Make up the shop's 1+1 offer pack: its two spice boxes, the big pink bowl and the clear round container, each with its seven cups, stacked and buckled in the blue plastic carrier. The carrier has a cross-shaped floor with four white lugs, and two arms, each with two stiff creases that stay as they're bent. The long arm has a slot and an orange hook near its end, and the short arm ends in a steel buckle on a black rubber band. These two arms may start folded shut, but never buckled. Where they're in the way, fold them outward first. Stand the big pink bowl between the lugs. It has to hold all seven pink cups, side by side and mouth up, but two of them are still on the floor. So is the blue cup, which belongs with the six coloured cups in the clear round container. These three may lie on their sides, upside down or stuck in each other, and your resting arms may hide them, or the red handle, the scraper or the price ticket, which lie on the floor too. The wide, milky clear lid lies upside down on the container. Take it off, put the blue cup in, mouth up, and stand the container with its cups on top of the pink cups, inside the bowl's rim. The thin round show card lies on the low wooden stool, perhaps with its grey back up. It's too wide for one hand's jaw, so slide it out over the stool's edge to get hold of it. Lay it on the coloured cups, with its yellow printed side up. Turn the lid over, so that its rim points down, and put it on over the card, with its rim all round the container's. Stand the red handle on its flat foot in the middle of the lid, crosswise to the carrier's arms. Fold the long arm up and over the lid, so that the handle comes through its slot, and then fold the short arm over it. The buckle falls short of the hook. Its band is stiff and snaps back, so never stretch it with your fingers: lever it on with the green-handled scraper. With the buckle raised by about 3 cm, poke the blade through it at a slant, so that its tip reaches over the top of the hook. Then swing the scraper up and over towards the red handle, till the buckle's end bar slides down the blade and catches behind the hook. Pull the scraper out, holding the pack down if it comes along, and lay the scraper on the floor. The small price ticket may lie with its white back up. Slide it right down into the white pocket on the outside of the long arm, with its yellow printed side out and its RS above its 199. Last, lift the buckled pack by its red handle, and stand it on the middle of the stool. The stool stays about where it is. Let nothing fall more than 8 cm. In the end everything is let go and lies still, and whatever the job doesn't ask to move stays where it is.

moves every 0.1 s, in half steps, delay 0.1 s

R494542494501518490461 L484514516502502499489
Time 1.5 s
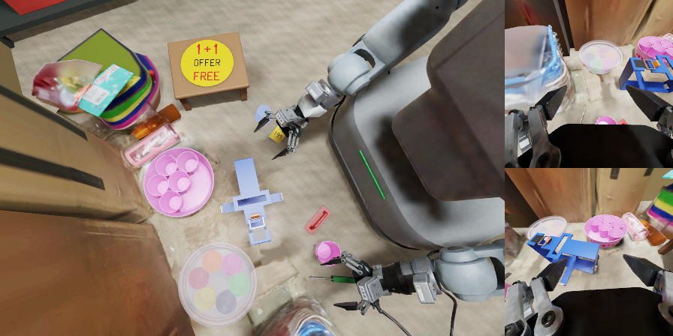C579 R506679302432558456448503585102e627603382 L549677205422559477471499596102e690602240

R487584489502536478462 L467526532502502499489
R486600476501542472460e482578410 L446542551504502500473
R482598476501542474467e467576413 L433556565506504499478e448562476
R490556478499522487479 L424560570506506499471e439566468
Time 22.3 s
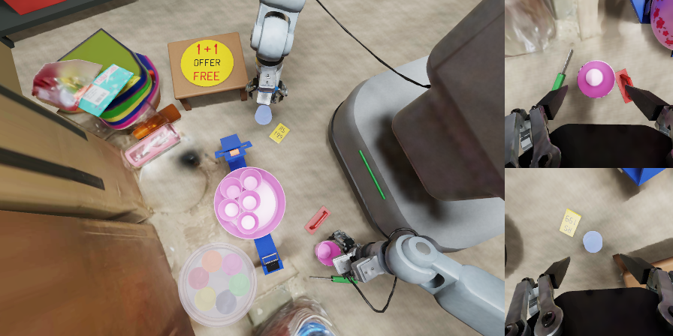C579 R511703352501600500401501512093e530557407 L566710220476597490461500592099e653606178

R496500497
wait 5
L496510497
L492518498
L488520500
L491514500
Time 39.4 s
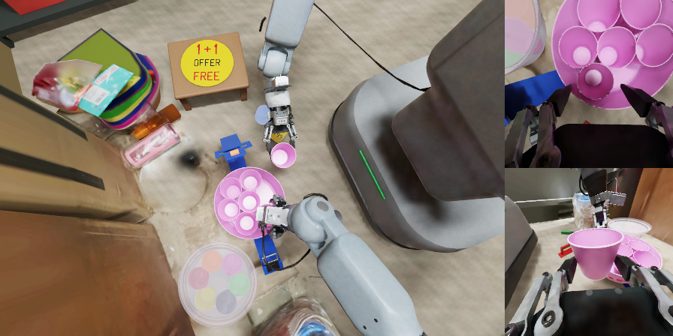C579 R524694295510536407401497488065e535586401 L514709251474596504508498600087e575598177

Re517508506 L523400537517476493506
R496498477499506503490e523512508 L525396536517474493508
R495494455499512507490 L527396535517474493505
R499484420497520511490 L525396536518474495505e524500486
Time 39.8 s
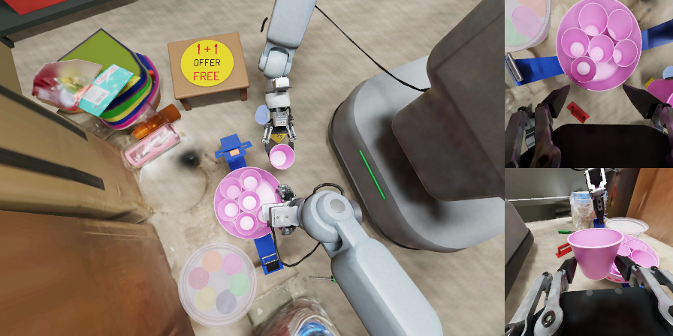C579 R522694293506537407400495492065e537587402 L520690257479597510489487599094e578595173

R499480400497524515490 L526398538519474494500e521502488
R505476390497524515490 L525422532515480494500
R500474393494526515490e533556481 L513442520510488497500
R502478417495518512490e532552484 L506470510504494500500
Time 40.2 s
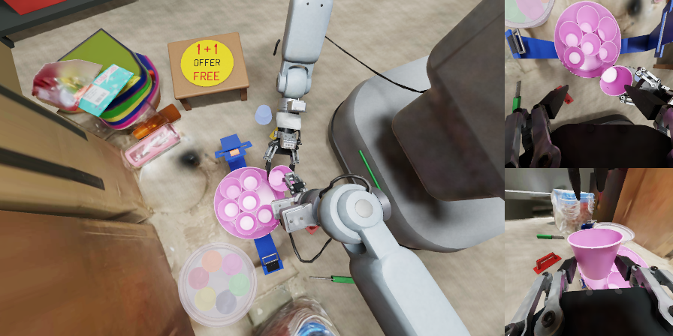C579 R520692275485537408402483510065e539593400 L525673263482597517472478594097e581594171

R502486442497514506490 L498488501
R496494472499508503490 Le490480494
R503496489 Le490480494
hold
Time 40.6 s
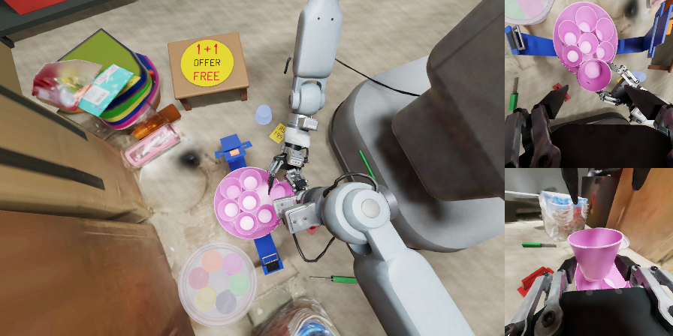C579 R520689265475534409404479518065e543600397 L525670264481597518470477593097e580593170

hold
hold
hold
hold
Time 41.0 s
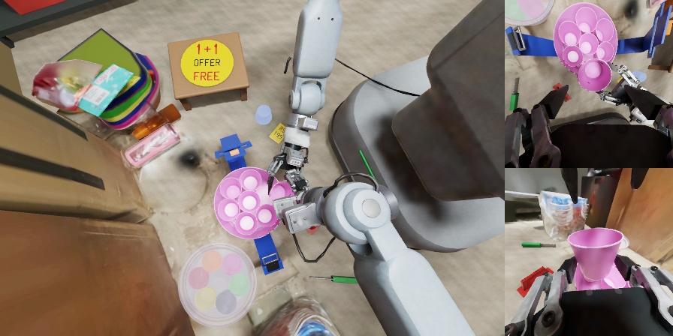C579 R520689265475534409404479518065e543600397 L525670264481597518471477593097e580592170

hold
hold
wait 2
L497518502502502499500
L492532502503502498500
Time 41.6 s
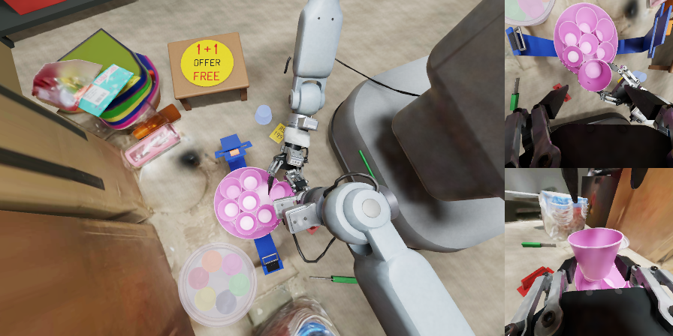C579 R520689265475534409404479518065e544600398 L525671264481596519471476593097e580592170

L490538499503500498500
L493530499
L497518499
L498514501
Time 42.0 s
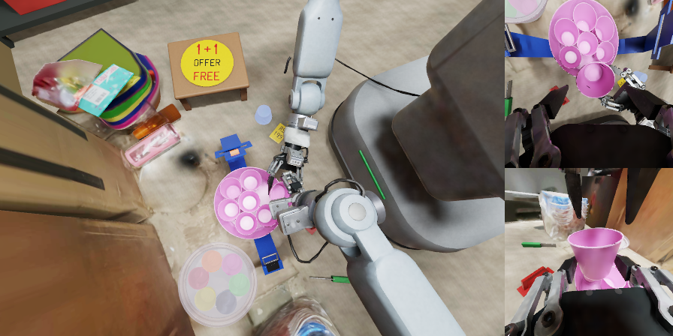C579 R520689265475534409404479518065e544600398 L523676264482596521471475592097e581593170

L496516505
L498518505
L498518505
L498518505
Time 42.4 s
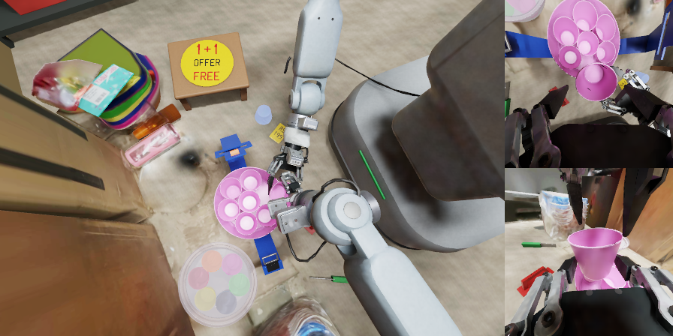C579 R520689265475534409404479518065e544600398 L523679265482596521471475592097e581594171

L497518504
L499510503502502499463
L500504500502502499463
L499502498499500498473
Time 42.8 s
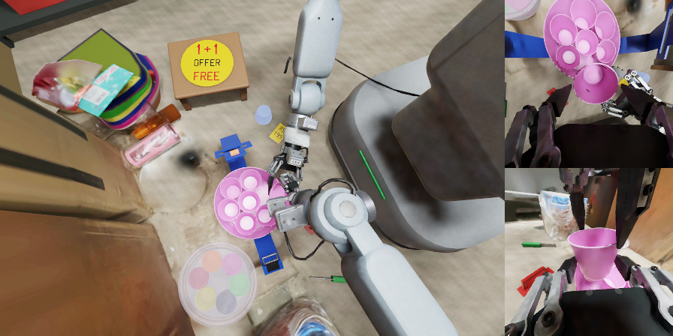C579 R520689265475534409404479518065e544600398 L523681266482596522472474592083e580595172

L499502498500500500484
L497502499500500500484
L497502499500500500484
hold
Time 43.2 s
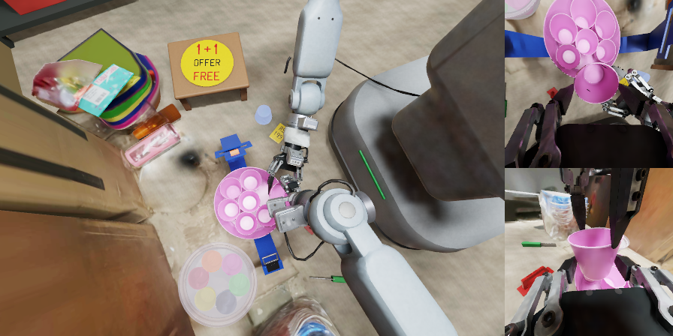C579 R520689265475535409404479518065e544600398 L523681265482596522472474592078e580595171

hold
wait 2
R501498497500500500520
R501498497500500500520
R502500499500500500516
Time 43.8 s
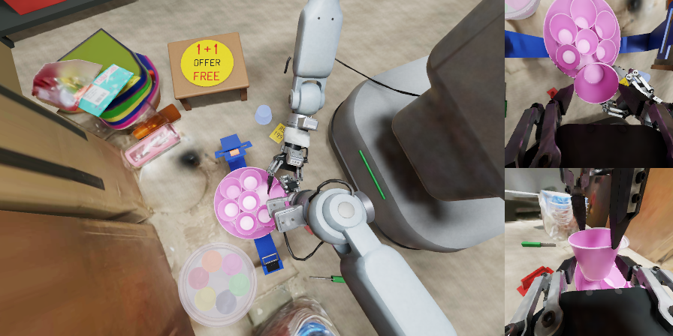C579 R520689265475534409404479518074e544600398 L522681265483596522472474592078e580595172

R499504503501500502505 L502498503
R499504503
hold
hold
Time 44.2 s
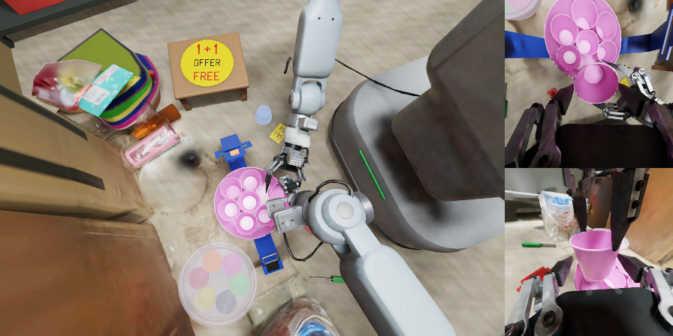C579 R520689265475534409404479518084e544599398 L522681265482596522472474592078e580595172

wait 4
R504492519
R510486538
R510498570509508491500 L490532510487494489490
R510510588515516482500 L478564522476488477490
R505530598524526473500 L468580529472488474490
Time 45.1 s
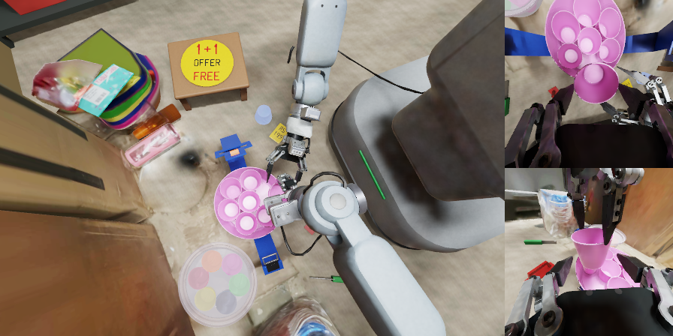C579 R521689275473539412404482522084e544593402 L522685267488598516468481593078e575597177

R500548598531534465500 L465584515470486475490
R497550598532536464505 L478552505482490485490
R495548597532536466505 L489520492493494495490e470478517
R490540597532536466505e508466518 L498506488e476468495
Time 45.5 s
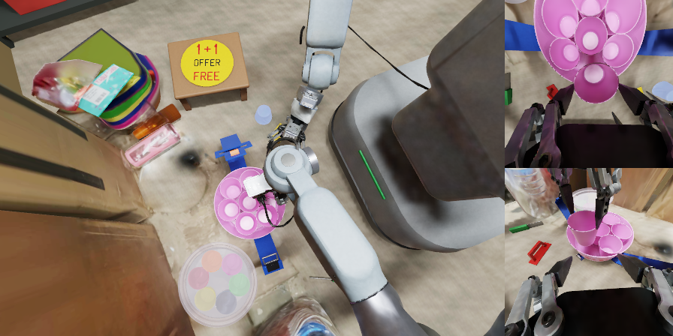C579 R520700297466565432410498544086e545583408 L517697272501600501461499592078e561602195

R488532598531536465500e507464517 L492500493
R479514599530536467500 L495502496
R474502601532536466500 L498502497
R467486601532536466500 L501500497e488480495
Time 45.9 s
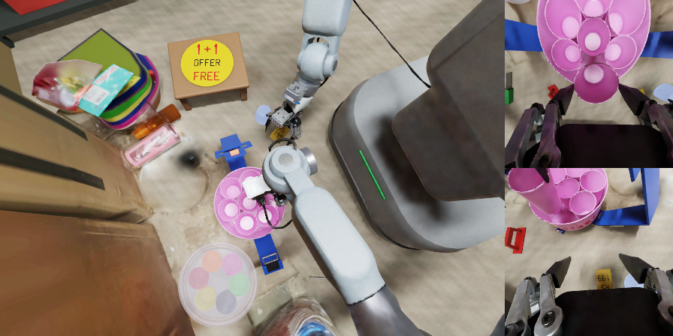C579 R520708320473588461427508568090e545575411 L517697271501600500460500592078e559599195

R458474601531536469500 L499500498e486478496
R458472601532534471500 L494498497
R459474603532534471500
R460478580522528478500
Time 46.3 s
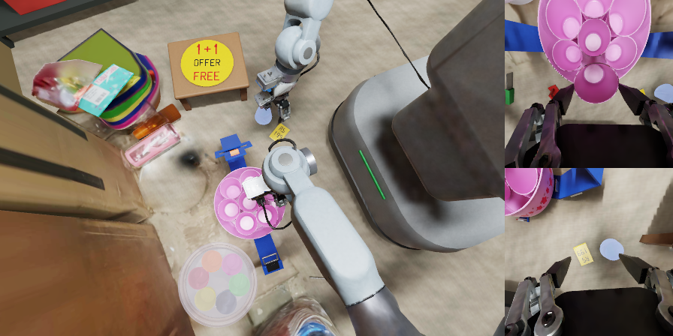C579 R516705343492599489450505586090e543567412 L517697271500600500460501592078e557597195

R461484558517520486500
R478490531509510495500
R484496504
R496498497
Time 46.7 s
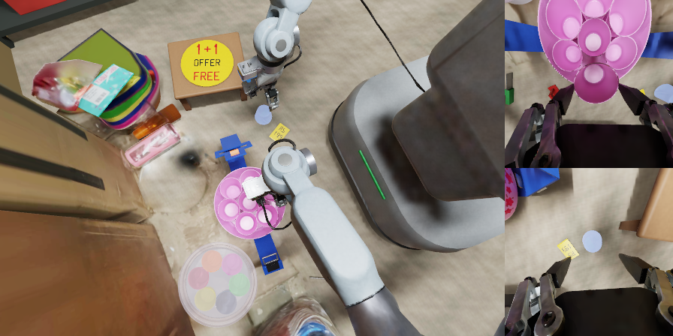C579 R511703353500600500461500592090e542566412 L517697271501600500460501592078e557597195

hold
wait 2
L501524502501500502490
L503548501501500506490
L508560498
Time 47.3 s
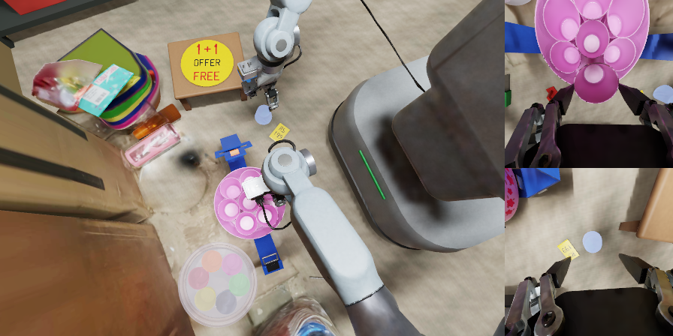C579 R511703353500600500461500592090e542566412 L516700271498600500460499592078e557597195

L510554497
L503538496
L503532498
L503528501
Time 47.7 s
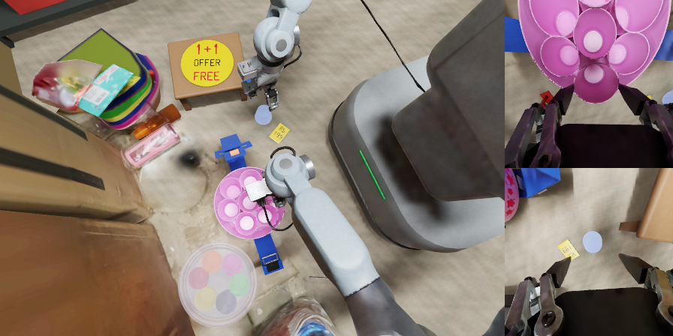C579 R511703353500600500461500592090e542566412 L516709271498600500460499592078e559601197

L504526500
L503520498
L503514498
L503514501e512518505
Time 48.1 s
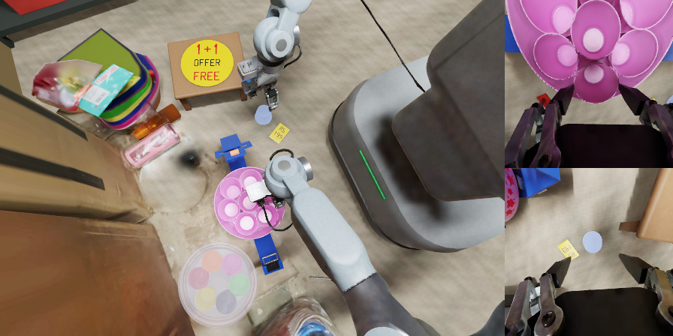C579 R511703353500600500461500592090e542566412 L516713271498600500460499592078e560603198

L503516501e513520507
L505516502
L503514501
L501508502502500499514
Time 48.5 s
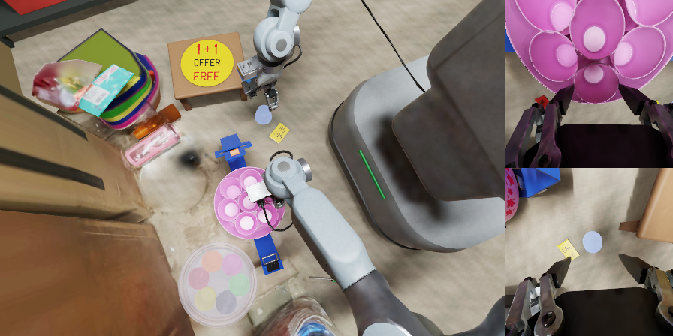C579 R511703353500600500461500592090e542566412 L517716271498600500460499592078e561605199

L503504501501502497510
L502502499499500498507
hold
hold
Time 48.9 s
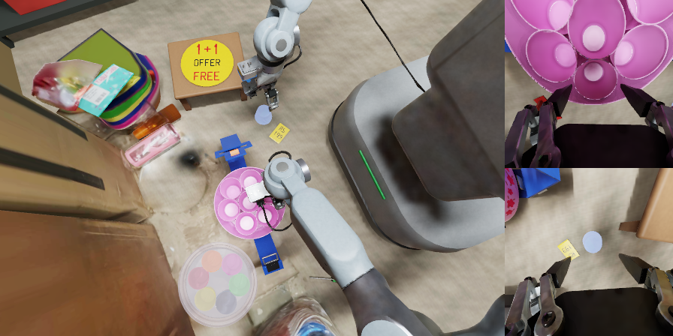C579 R511703353500600500461500592090e542566412 L517717271498600500460499592086e561605200

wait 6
R498508501499510498500 L500482500
R498518501499520498500 L500464500
R497534504503534501500 L503450498507514508500
R504544503502542499500 L508446493512528514500
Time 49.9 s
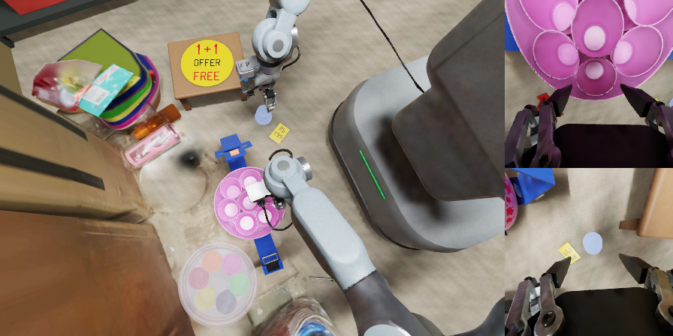C579 R510705353500600499471501596090e542568412 L517712271498600501462499592086e562604197

R505546502501544497500 L518450488517538518500
R501546506502544499500 L522452490521546521500e554470412
R502538503500534500500 L529454486521548521500e564468414
R505528504502524499500 L529454491522546522500
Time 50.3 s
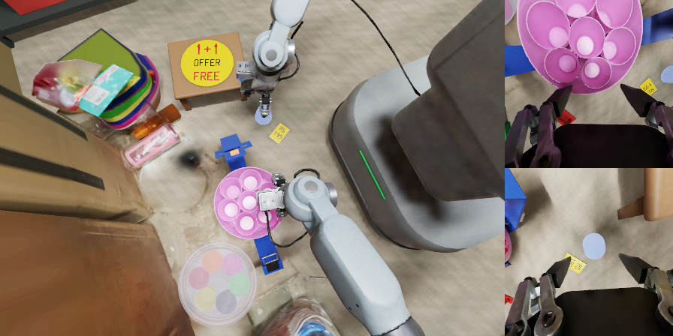C579 R510713352500600499502501600090e543575410 L519703267486598515491484598086e569597182

R503514505502512499500 L528456489522548522500
R503506501 L531458485521546521500
R503502501 L526460481518544520500
L525462484517542518500
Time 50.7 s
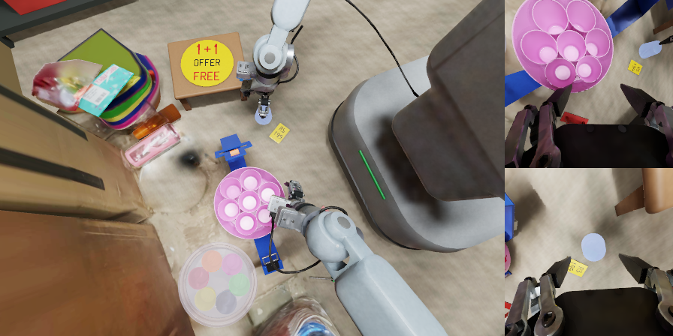C579 R511716353500600499510501599090e543577410 L523694265478591537528470591086e581587167

R503502501 L522464483517540518505
R503502501 L524466482517540518505e523442467
L522466481518540520500e519444473
L519466476516542521500
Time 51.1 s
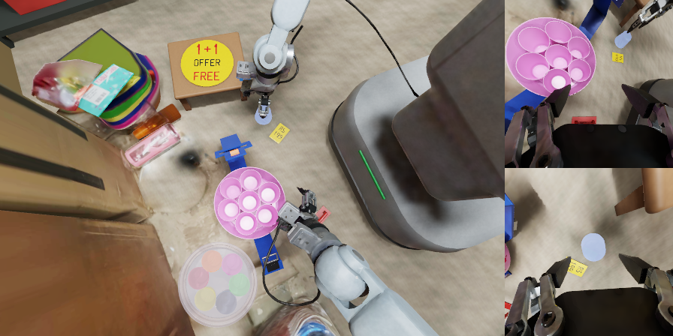C579 R511716353500600499510501599090e543577410 L528687263480581555560465572090e587577159

L518466471516542521500
L519464473519544522500
L518464471519546522500
L517466470517544522500
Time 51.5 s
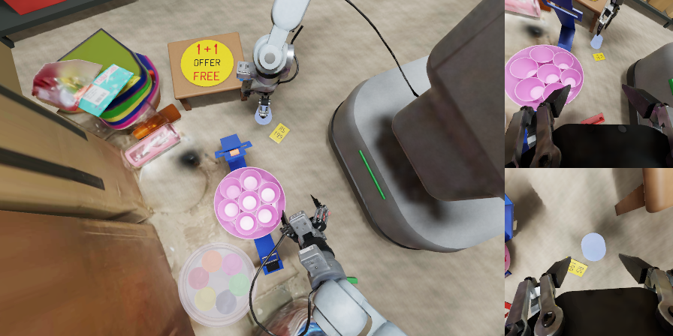C579 R511716353500600499510501599090e543577410 L533678260490569572585469542091e591570156

L514464472517544522500e508500498
L517466472519544522500e503506501
L506474478514532517500
L505484484509522511500
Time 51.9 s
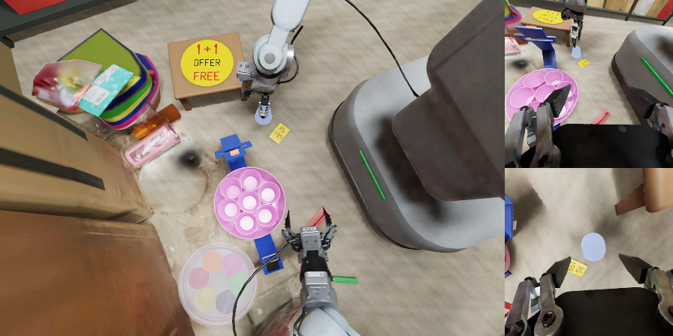C579 R511716353500600499510500599090e543577410 L537671256505557582598480508091e591569156

L502488495506512506500
L496498497
L499500498
hold
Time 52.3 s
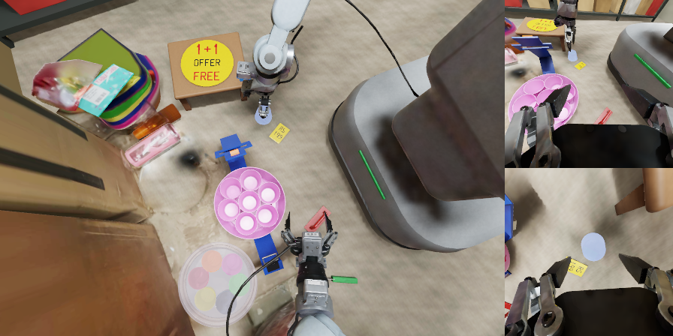C579 R511716353500600499510500599090e543578409 L537669254509555583599484500091e590569156

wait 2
R500522500500510500500
R500540500500516500500
R502538503500514500500
R500530504500508500500
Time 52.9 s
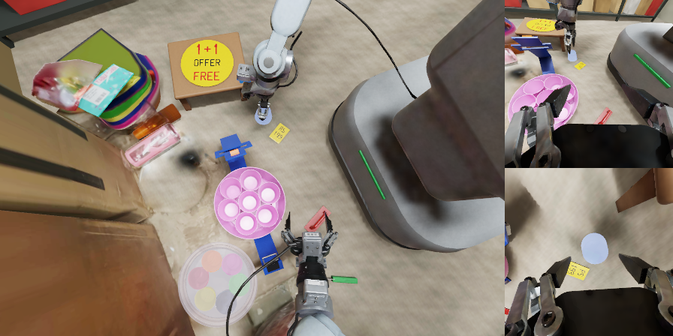C579 R511721353500600499517501599090e544581408 L537669254509555583599484500091e590569156

R499528503
R500524500
R501514502
R500512500
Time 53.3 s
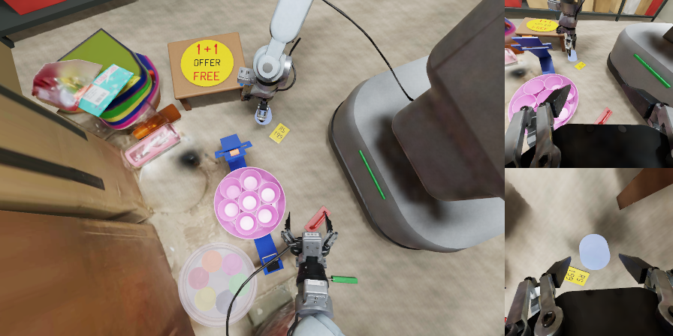C579 R511726353500600499520501598090e544585407 L537669254509555583599484500091e590569156

R500514500
R500516500
R498514501
R497514499
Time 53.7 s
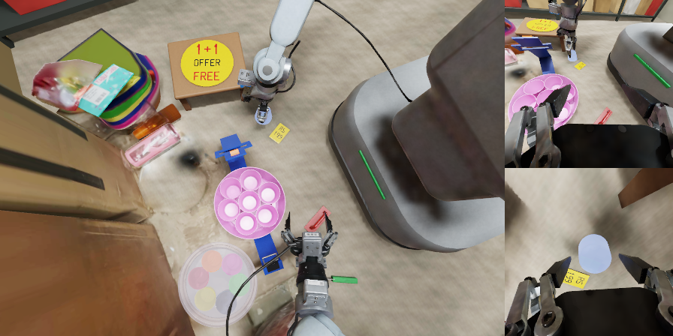C579 R511728353500600499520501598090e544587406 L537669254509555583599484500091e590569156

R499510498
R497504499501500502460
R497500499501500502460
R499498498500500500462
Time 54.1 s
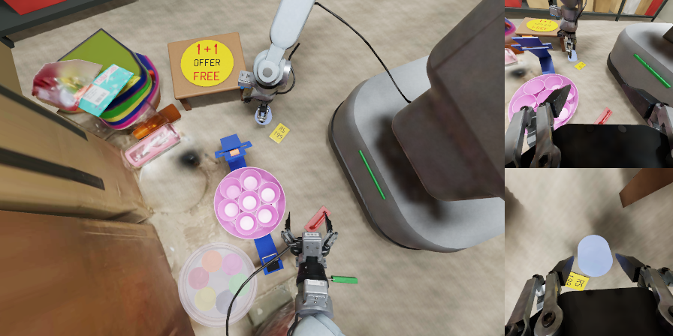C579 R511730353500600500520500598070e544588405 L537669254509555583599484500091e590569156

R499498498500500500482
R499498498500500500485
R499500498500500500485
R499484498500500500485 L499500503500500509500
R499470498 L497502504504502519500
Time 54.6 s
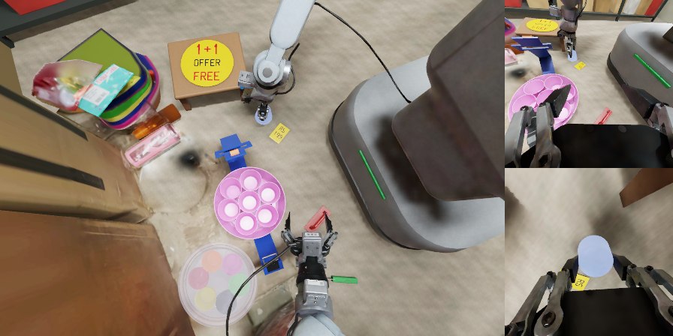C579 R511729353500600500520500598058e544587406 L537669254508555583599485500091e590569156

R502452478488502500490 L498500508508504530500
R508440457476504498490 L496502509510504538500
R518438430461504496490 L499500510511504540500
R527440409451506495490 L500502509511504540500
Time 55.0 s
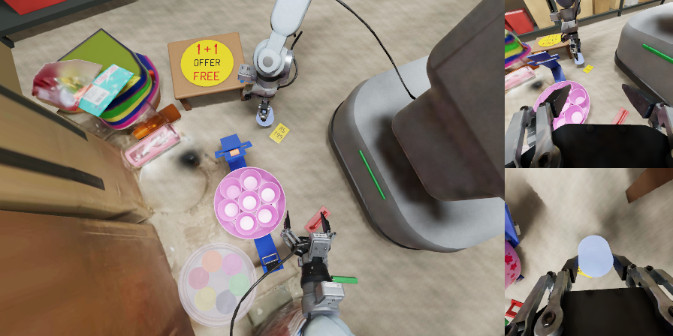C579 R513720346501599487522513597058e544580409 L535669255498552585599510496091e594571155

R533442404449508494490 L500500509509502529500
R531442407449508494490 L501502506505502518500e530526500
R532444409449508492490 L499500503503500510500e523522501
R532444409449508492490
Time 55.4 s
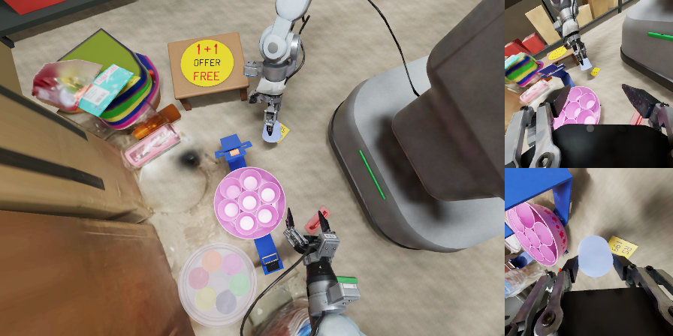C579 R519707324503586449529548583058e545572412 L535670256491547588595530494091e599574155

R529446408449508494490
R531446407449510494490e525536500
R533448408449510492490e529550495
R529446408449510492490
